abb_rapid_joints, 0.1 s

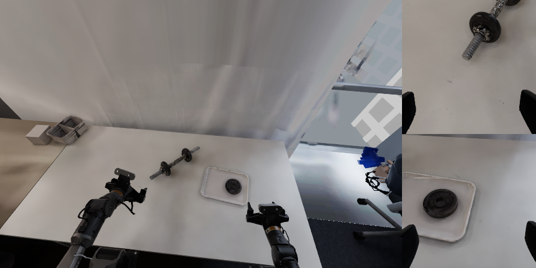R joints -2 39 -10 2 4 -4, 239 -278 183, 88 6 -48, 9 -100 4, 100. L joints -2 49 -35 -8 37 19, 254 283 223, 67 -5 -74, -22 -97 -14, 100. Camera -71 -23 942, 68 4 -73, 9 -100 2
T_ROB_R: MoveAbsJ [-2.4,38.5,-10.5,1.8,3.7,-4.5], vmax, fine, tool0;
T_ROB_R: g_MoveTo 99.8;
T_ROB_L: MoveAbsJ [-2.1,49.1,-35.1,-8.2,36.6,19.2], vmax, fine, tool0;
T_ROB_L: g_MoveTo 99.8;

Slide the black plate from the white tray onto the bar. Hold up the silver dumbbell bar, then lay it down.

T_ROB_R: MoveAbsJ [0.6,55.2,-17.5,2.1,-0.9,-4.0], vmax, fine, tool0;
T_ROB_L: MoveAbsJ [-4.9,68.9,-53.5,-10.6,43.3,24.7], vmax, fine, tool0;
